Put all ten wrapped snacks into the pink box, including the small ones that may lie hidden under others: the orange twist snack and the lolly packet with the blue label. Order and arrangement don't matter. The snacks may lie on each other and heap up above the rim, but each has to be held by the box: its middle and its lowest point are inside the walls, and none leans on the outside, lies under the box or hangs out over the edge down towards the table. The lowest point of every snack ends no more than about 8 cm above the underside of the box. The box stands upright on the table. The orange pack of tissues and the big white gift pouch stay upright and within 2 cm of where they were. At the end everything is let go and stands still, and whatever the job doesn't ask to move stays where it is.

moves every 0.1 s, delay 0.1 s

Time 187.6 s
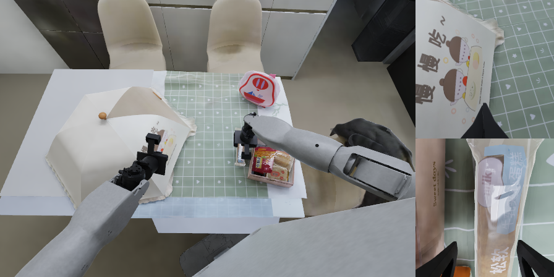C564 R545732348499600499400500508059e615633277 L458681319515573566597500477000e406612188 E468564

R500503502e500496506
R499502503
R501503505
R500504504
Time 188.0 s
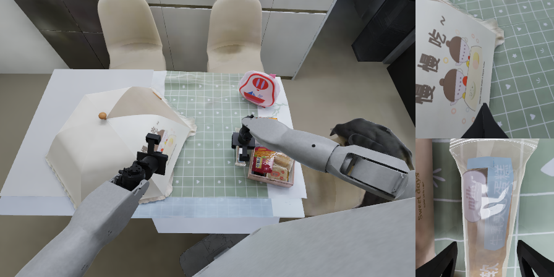C564 R544735347499600498400499508059e614633278 L458681319515573566597500477000e406612188 E468564

R499503503
R498502501
R498500501501500500460
R498499501501500500460
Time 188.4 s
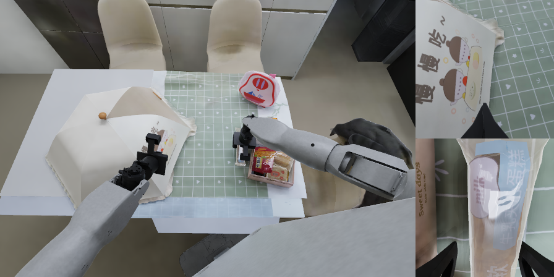C564 R545736348500600498400500509052e613633279 L458681319515573566597500477000e406612188 E468564

R498498501501500501460
R499498501500500501462
R499498501500500500462
R500499500500500500462
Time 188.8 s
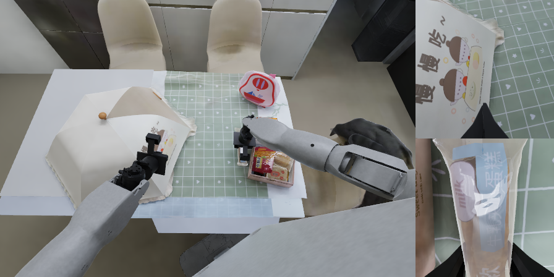C564 R545736348499600499400499509039e613633279 L458681319515573566597500477000e406612188 E468564

R499498501
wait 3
R500476500
R500454500
R498442501499502501490
R506444501498504500490
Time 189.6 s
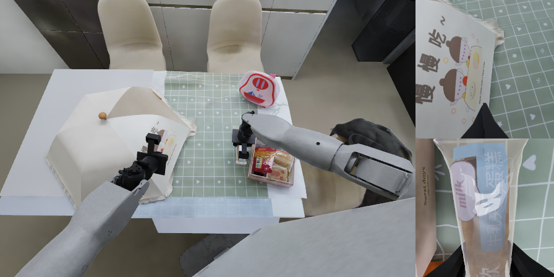C564 R542725348498600498400498509039e617632278 L458681319515573566597500477000e406612188 E468564

R514455487496505500490
R524467470494505500490
R528486462494505499490e538483485
R529499463495504499490e534484484
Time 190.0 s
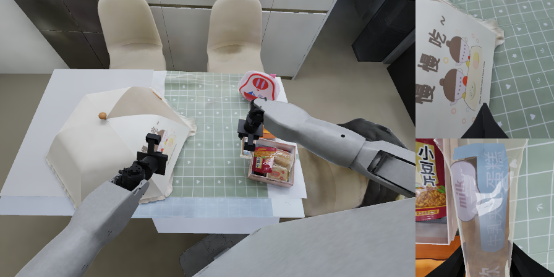C564 R546706344496600493402497517038e627627277 L458681319515573566597500477000e406612188 E468564

R529502467496503499490
R528505467496504499490
R525508468496504500490
R523510470496504500490
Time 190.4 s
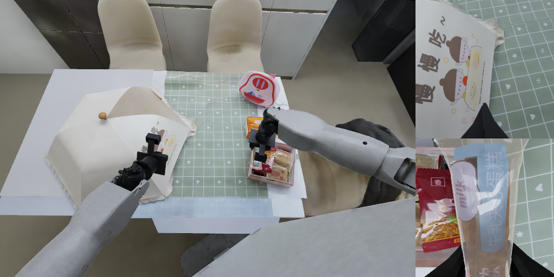C564 R557707331497599488403500523038e638622271 L458681319515573566597500477000e406612188 E468564

R516507479497502500490
R508511489498501500490
R503514495
R501514498
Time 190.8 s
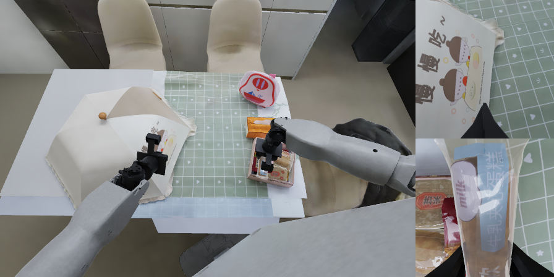C564 R563712324497599484403501526038e643620266 L458681319515573566597500477000e406612188 E468564

R502512499499501500490
R500510497
R500507498
R500506499
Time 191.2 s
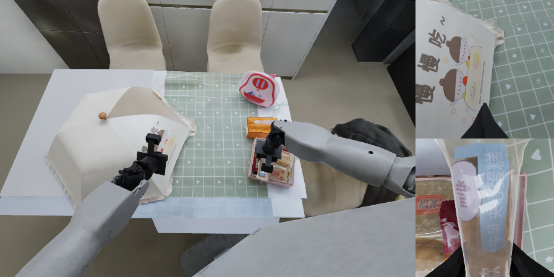C564 R565717323497599484404501527038e641622265 L458681319515573566597500477000e406612188 E468564

R500506499
R500506499
R499506499
R499503499
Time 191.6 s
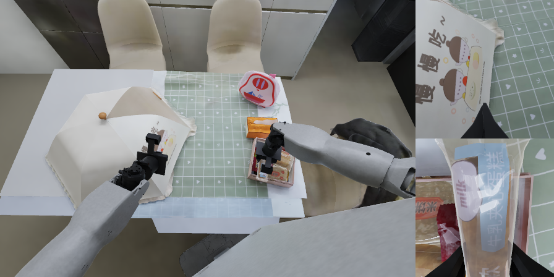C564 R565720323497599484404501527038e641622265 L458681319515573566597500477000e406612188 E468564

hold
hold
hold
R500500499499500500514
R500500499500500500514
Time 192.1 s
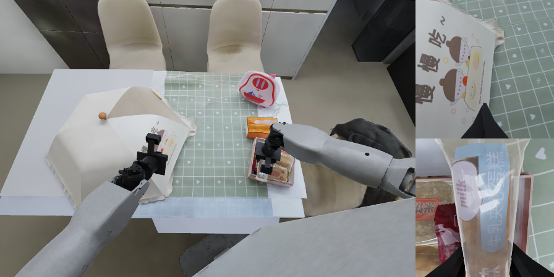C564 R565720323496599484404501527038e640623265 L458681319515573566597500477000e406612188 E468564

R500499499500500500513
hold
hold
hold
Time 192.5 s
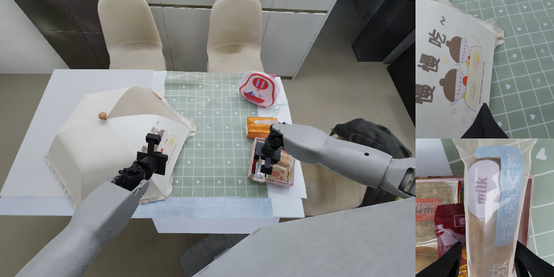C564 R565720323496599484404501527051e640623265 L458681319515573566597500477000e406612188 E468564

hold
R500475500
R500451500
R499438502
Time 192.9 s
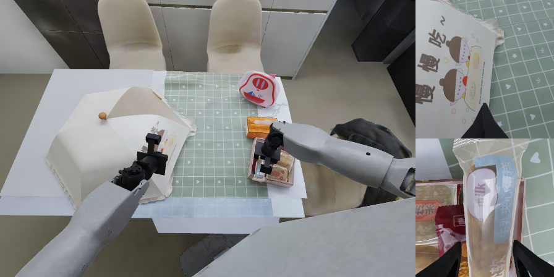C564 R563715322495598483404500528051e641622265 L458681319515573566597500477000e406612188 E468564

R505440503
R504467498
R503490496
R502501496
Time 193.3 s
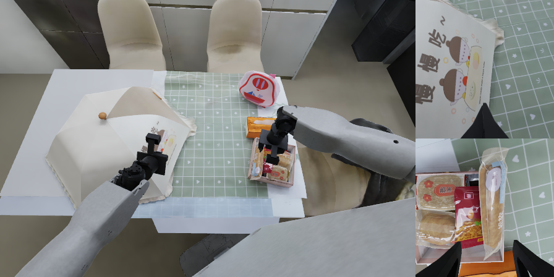C564 R563695325495599485404500527051e649614268 L458681319515573566597500477000e406612188 E468564

R501502496
hold
hold
hold
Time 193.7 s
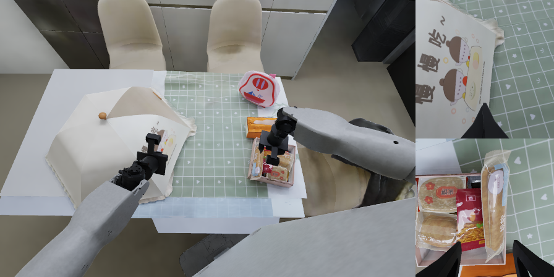C564 R564696324496599484404500527051e649614268 L458681319515573566597500477000e406612188 E468564

hold
hold
hold
hold
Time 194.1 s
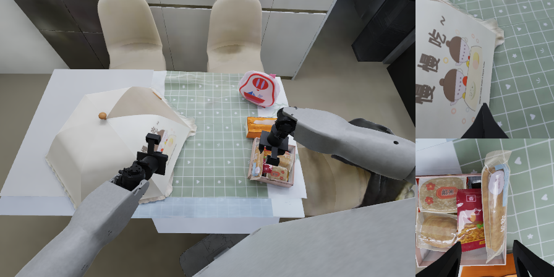C564 R564696324496599484404500527051e649614268 L458681319515573566597500477000e406612188 E468564

hold
hold
hold
hold
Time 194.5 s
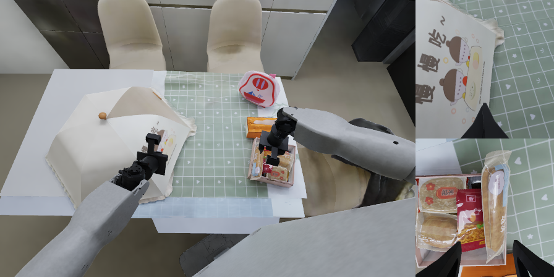C564 R564696324496599484404500527051e649614268 L458681319515573566597500477000e406612188 E468564

hold
hold
hold
hold
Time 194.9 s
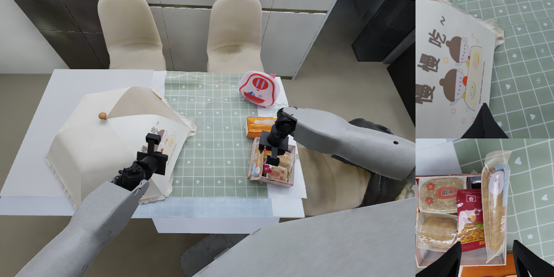C564 R564696324496599484404500527051e649614268 L458681319515573566597500477000e406612188 E468564

done
